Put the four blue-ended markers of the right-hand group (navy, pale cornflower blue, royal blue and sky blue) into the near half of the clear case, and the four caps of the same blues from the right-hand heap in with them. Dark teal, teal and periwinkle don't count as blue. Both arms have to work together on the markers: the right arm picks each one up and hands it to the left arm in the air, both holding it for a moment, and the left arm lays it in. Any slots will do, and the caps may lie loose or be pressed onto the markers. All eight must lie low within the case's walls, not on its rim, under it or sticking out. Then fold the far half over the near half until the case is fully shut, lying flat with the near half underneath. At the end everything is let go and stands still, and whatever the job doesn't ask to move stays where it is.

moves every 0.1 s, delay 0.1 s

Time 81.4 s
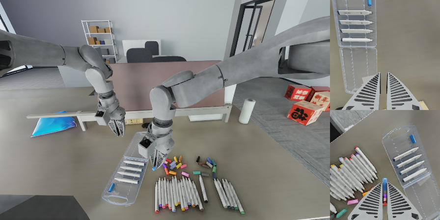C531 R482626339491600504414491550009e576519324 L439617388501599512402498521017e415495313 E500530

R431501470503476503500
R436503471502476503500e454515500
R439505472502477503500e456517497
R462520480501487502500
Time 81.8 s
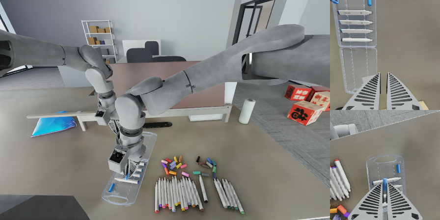C531 R455627330485599504403484519009e560523325 L439617388501599512402498521017e415495313 E500530

R483532488500496500500
R495524495
R497509498
R499502501
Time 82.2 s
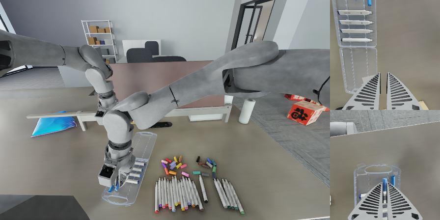C531 R451635327485599504402484515009e553529324 L439617388501599512402498521017e415495313 E500530

hold
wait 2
R501508501
R502514502
R501511500
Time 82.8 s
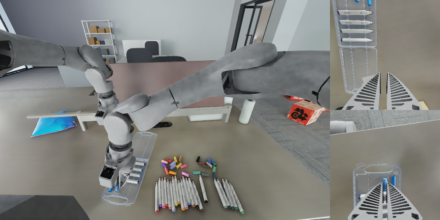C531 R452638328485599504402484515009e553530324 L439617388501599512402498521017e415495313 E500530

R500506499
R500502499500501500508
R500501499500501500508
R499500499499500500506
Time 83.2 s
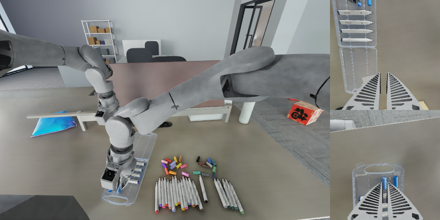C531 R452640328485599504403484516015e553531324 L439617388501599512402498521017e415495313 E500530

hold
hold
R500500498
R502495498
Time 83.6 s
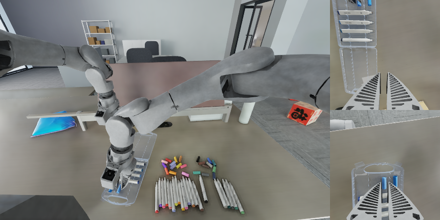C531 R451640328485599504403484516016e553531324 L439617388501599512402498521017e415495313 E500530

R503490498
R513479503
R522471507
R538476517501499499524
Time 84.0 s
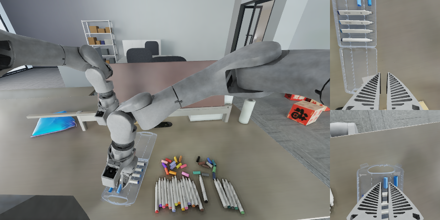C531 R455634327485599503402484515016e557528325 L439618388501599512402498521017e415495313 E500530

R549484523501496497524
R558491526501495496513
R559492527501494496500
R561494527501494496500
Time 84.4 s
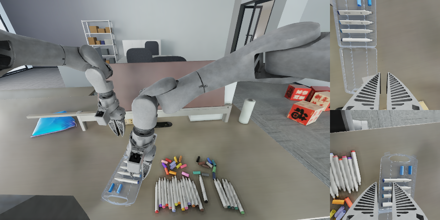C531 R477629335489599502401489508039e574519325 L439618388501599512402498521017e415495313 E500530

R561494528501494496500
R563495528500494496500
R564496530501494496500
R565498530501495496500
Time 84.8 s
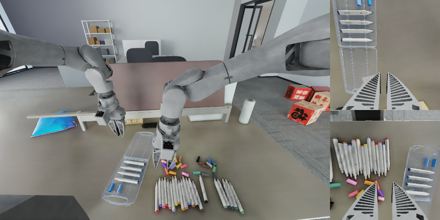C531 R502628345495600502400495498039e589515321 L439618388501599512402498521017e415495313 E500530

R565498529500495496500
R564498529500494496500
R564499529501494496500
R563500527501495496500
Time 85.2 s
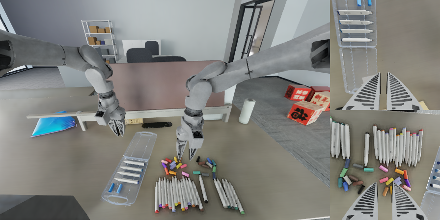C531 R529628355501600502401501489039e599515316 L439618388501599512402498521017e415495313 E500530

R562501526500495496500
R557504524500495496500
R553508521500495496500e509515495
R533520511499497498500e505521498
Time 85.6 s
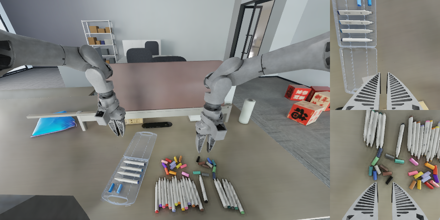C531 R552628366507600504402507481039e604517314 L439618388501599512402498521017e415495313 E500530

R514532502
R504523499
R501511499
R500503501
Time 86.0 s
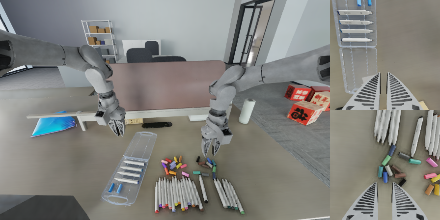C531 R556637366507600502402507481039e604522314 L439618388501599512402498521017e415495313 E500530

R500501502
R500500502
R500500502
R500500502
R500500502
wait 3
R499502501501499500476
R498504500500497500476
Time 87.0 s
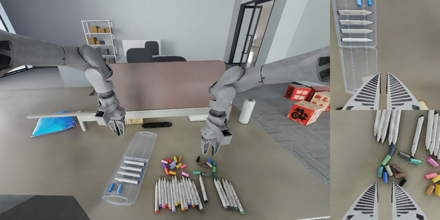C531 R556637366507600503402507480025e604523314 L439618388501599512402498521017e415495313 E500530

R498505498499498500491
R499506498
R500506499
R500506499
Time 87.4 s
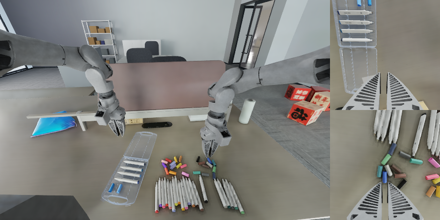C531 R555639366507600503403507479014e603524314 L439618388501599512402498521017e415495313 E500530

R500505499
R500505500
R500504500
R500504500
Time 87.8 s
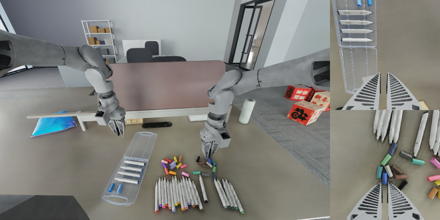C531 R555641366507600502403507478014e603525314 L439618388501599512402498521017e415495313 E500530

R500503500
hold
R500501500500500500494
R500500500500500500494
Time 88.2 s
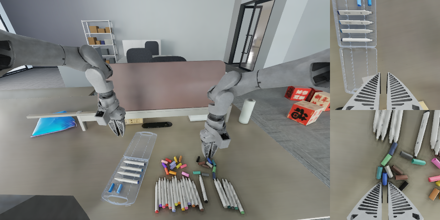C531 R555642366507600502403507478010e603526314 L439618388501599512402498521017e415495313 E500530

hold
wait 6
R500494500
R500488500
R491476496
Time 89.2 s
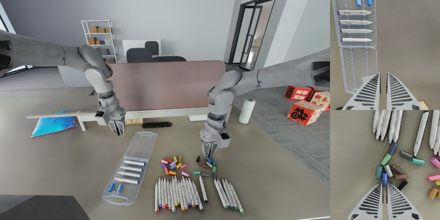C531 R555640366507600503403507479010e603524314 L439618388501599512402498521017e415495313 E500530

R483467492
R466474487501502501500
R453484483501505502500
R445491478500507503500
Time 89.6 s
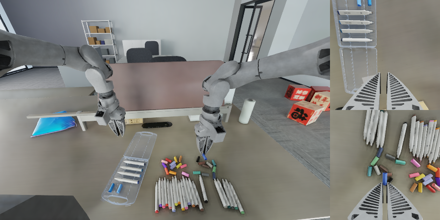C531 R541630361504600502402505482010e601519315 L439618388501599512402498521017e415495313 E500530

R442493477500507503500
R438494476500507502500
R437496475500507502500
R436499474500507503500
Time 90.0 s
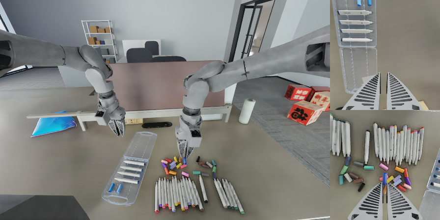C531 R515626352500600503400500494010e593517319 L439618388501599512402498521017e415495313 E500530

R435501472499507503500
R434501471499506502500
R434502470499506502500e452501511
R434503469499507502500e450502508
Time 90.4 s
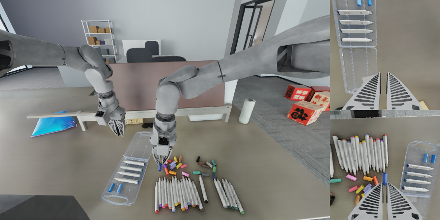C531 R488626341496600502400496504010e578518324 L439618388501599512402498521017e415495313 E500530

R433502473500507503500
R437506474500506503500
R441509474499506503500
R463521482499503502500
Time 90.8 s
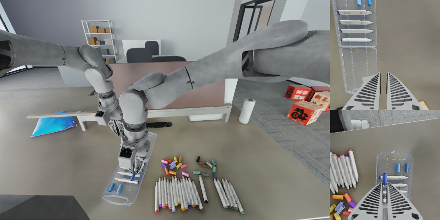C531 R465626333492600503401492513010e562521325 L439618388501599512402498521017e415495313 E500530

R484533490
R497526497e491509498
R499512498e494501499
R499503499
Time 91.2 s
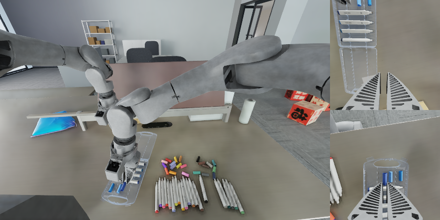C531 R458635330491600503402491515010e554526324 L439618388501599512402498521017e415495313 E500530

hold
hold
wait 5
R501507500500501500500
R502513501
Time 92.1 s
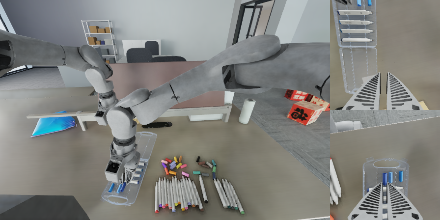C531 R458637330491600503402491515010e553526324 L439618388501599512402498521017e415495313 E500530

R502511501
R500506501
R500503502500501500508
R500502502500501500508
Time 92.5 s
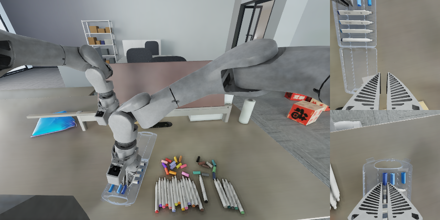C531 R458640329491600502402491516012e553528324 L439618388501599512402498521017e415495313 E500530

R500501502501501500505
hold
hold
hold
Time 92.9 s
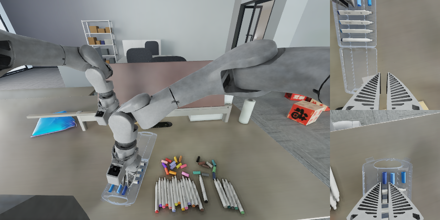C531 R458640330491600503402491517016e553528324 L439618388501599512402498521017e415495313 E500530

R501496501
R502491500
R511478502
R521469502
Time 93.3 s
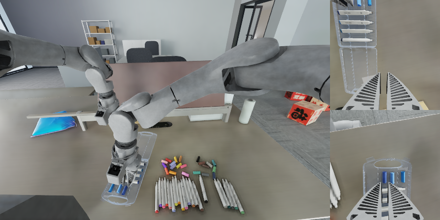C531 R459637330491600503402491516016e555526325 L439618388501599512402498521017e415495313 E500530

R539474506500501498524
R552483508499501497524
R560490509499502497513
R563491508499502497500
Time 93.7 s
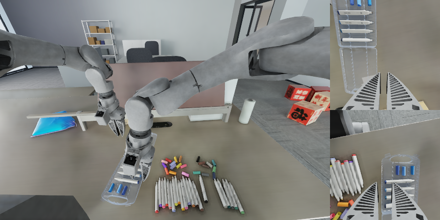C531 R478629331494600502402494517039e571517325 L439618388501599512402498521017e415495313 E500530

R564493510500501497500
R565494511500501497500
R566494510499501497500
R567495510500502497500
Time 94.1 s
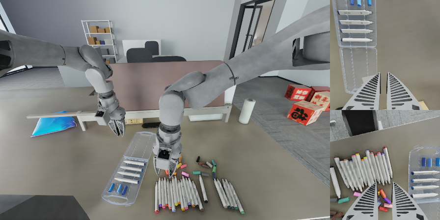C531 R502628334498600501402498518039e588512321 L439618388501599512402498521017e415495313 E500530

R567496510500502497500
R567496510499501497500
R566497510500501497500
R565499510500502497500
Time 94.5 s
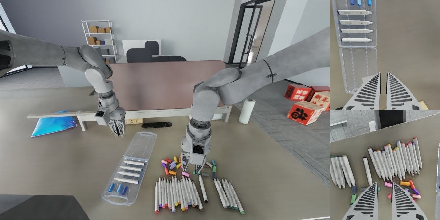C531 R533628337504600500402504520039e608509309 L439618388501599512402498521017e415495313 E500530

R559501509
R555504509500501498500
R533516506
R513527503
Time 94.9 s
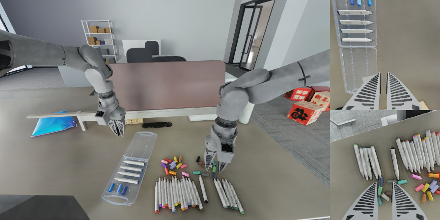C531 R552631340507600500402506521039e618510300 L439618388501599512402498521017e415495313 E500530

R503521499
R501510499
R500503501
hold
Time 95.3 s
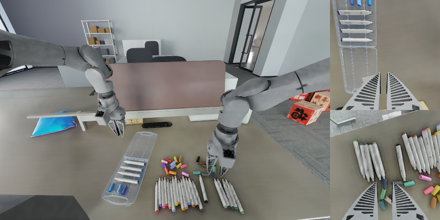C531 R554637340507600500402507521039e619513300 L439618388501599512402498521017e415495313 E500530

hold
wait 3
R501502504500500500479
R502504507500500500479
R502503505500500500492
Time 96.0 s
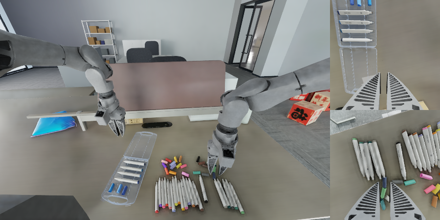C531 R555638342507600500403507521016e619513301 L439618388501599512402498521017e415495313 E500530

R500503502
R499504500
R499505500
R499505500
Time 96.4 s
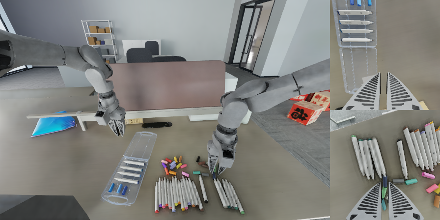C531 R555639342507600500403507521017e618514301 L439618388501599512402498521017e415495313 E500530

R499505500
R500505500
R500504500
R500504500
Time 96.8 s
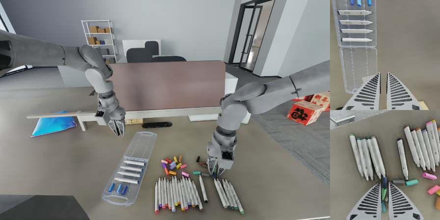C531 R555641342507600500403507521017e618515302 L439618388501599512402498521017e415495313 E500530

R500503500
hold
R500501500500500500491
R500500500500500500491
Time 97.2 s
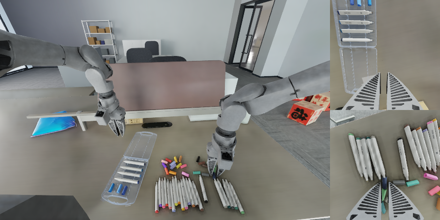C531 R555642342507600500403507521014e618515302 L439618388501599512402498521017e415495313 E500530

hold
hold
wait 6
R501500501 L500500500500500500510
R501499503 L500500500500500500510
